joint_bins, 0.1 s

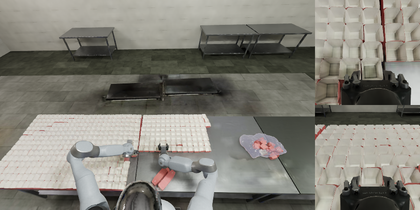R joints -7 65 -74 83 95 9 55, 639 -80 50, 82 0 -57, 0 -100 0, 60. L joints 149 53 -70 -94 -147 9 -36, 534 209 53, 34 1 -94, 1 -100 -1, 60. Camera -47 -65 1322, 70 3 -72, 2 -100 -2

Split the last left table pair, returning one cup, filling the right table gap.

128 128 128 128 128 128 128 152 128 128 128 128 128 128 128 152
